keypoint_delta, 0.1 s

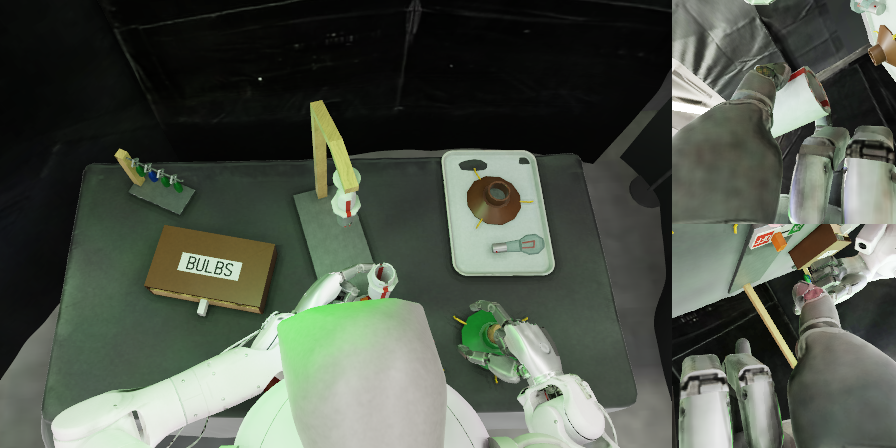R 257 1029 230, -66 65 38, -35 17 -92, 67, tips -57 -57 200, -55 -136 200, -26 -78 97, -6 -80 91, 13 -86 81. L 87 1015 303, 98 18 8, -11 16 98, 40, tips -48 73 196, -48 124 197, -25 79 97, -4 81 92, 15 86 82. Camera 1169, 0 92 40, 100 0 0

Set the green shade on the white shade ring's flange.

R511506500504500506497500499t500499500m500500500l500500500 L500500500501498488498502513t500499500i500500500l500500500
